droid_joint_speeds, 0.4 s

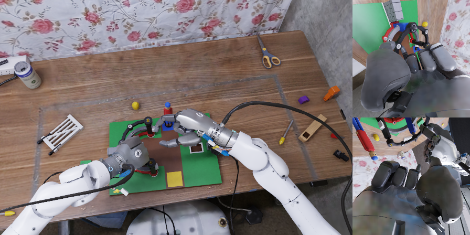R joints -61 -33 -14 -119 -15 17 17, 445 28 262, -4 81 -58, -96 -20 -21, 30, tips -67 -145 225, -65 -184 227, -24 -140 128, -9 -151 127, 10 -155 115. L joints 51 64 21 -133 64 -31 -26, 430 134 138, 39 32 -86, 65 -76 1, 16, tips -64 160 206, -63 185 207, -31 151 116, -11 156 108, 6 158 101. Camera 112 38 1037, 45 -8 -89, -17 -98 0

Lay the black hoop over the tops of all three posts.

[0.00, 0.00, 0.00, 0.00, 0.00, 0.00, 0.00, 0.66, 0.000, 0.000, 0.000, 0.000, 0.000, 0.000, 0.000, 0.000, 0.000, 0.000, 0.000, 0.000, 0.000, 0.000, 0.000, 0.01, -0.01, 0.02, 0.01, 0.03, 0.01, 0.01, 1.00, 0.000, 0.000, 0.000, 0.000, 0.000, 0.000, 0.000, 0.000, 0.000, 0.000, 0.000, 0.000, 0.000, 0.000, 0.000]
